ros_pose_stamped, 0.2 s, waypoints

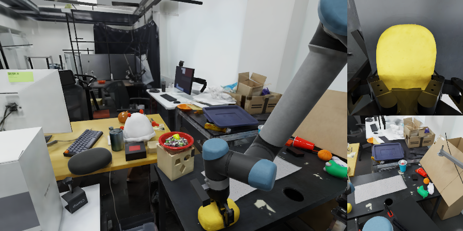R 481 173 38, -7 -16 -98, 93 -38 0, 68. Camera 253 596 579, 71 -61 -34, -65 -76 1
pose: {position: {x: 0.4812, y: 0.1731, z: 0.0382}, orientation: {x: 0.826, y: 0.556, z: -0.074, w: 0.049}}
gripper: {position: 0.0681}

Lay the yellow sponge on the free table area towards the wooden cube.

pose: {position: {x: 0.4802, y: 0.1754, z: 0.0331}, orientation: {x: 0.826, y: 0.556, z: -0.075, w: 0.045}}
gripper: {position: 0.0850}
